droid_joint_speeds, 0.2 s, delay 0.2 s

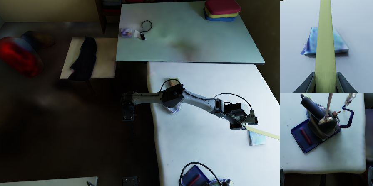R joints -12 77 99 -84 -7 -11, 274 -306 319, 49 2 -87, 2 -100 -1, 98. L joints -18 154 142 -20 2 1, 677 47 112, 79 -29 -54, -35 -94 0, 25. Camera 55 -208 967, 3 52 -85, 100 -6 0

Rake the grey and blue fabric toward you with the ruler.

[0.00, 0.00, 0.00, 0.00, 0.00, 0.00, 0.00, 0.00, -0.01, -0.01, 0.01, -0.01, 0.01, 1.00]
